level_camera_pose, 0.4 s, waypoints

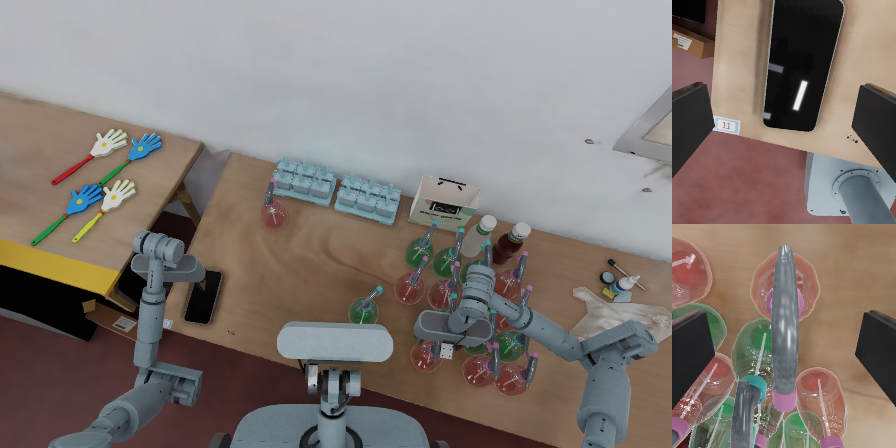R 281 1154 232, 0 100 -1, -99 0 15, 88. L -394 1203 396, 1 100 2, 100 -1 -1, 88. Camera 1336, 2 90 44, 100 -2 0
R570789308500600499401500515088 L402801349501600502600499499088

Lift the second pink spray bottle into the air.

R570789308500600499401500515050
